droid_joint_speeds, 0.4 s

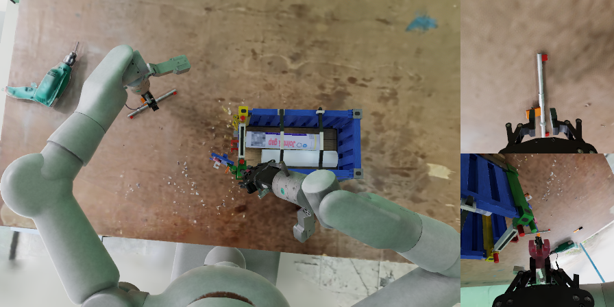R joints 103 44 -75 -115 -3 -57 64, 326 -1 312, 15 49 -86, -73 64 24, 12. L joints -96 36 119 -59 -44 52 -58, 521 321 54, 0 1 -100, -78 -63 -1, 21. Camera 265 32 1150, 12 2 -99, 16 -99 0

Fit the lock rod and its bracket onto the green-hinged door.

[0.00, 0.00, 0.00, 0.00, 0.00, 0.00, 0.00, 1.00, 0.07, -0.02, -0.02, 0.04, -0.02, -0.03, 0.05, 0.69]
